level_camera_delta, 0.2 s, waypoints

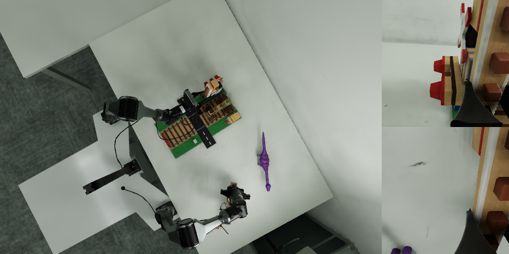R 224 1269 -268, 4 98 18, -98 0 19, 31. L 77 1220 213, 83 19 52, 54 -1 -84, 31. Camera 1331, 0 100 4, 100 0 0

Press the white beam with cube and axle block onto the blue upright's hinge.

R500500500500500500469 L502500501501500501469
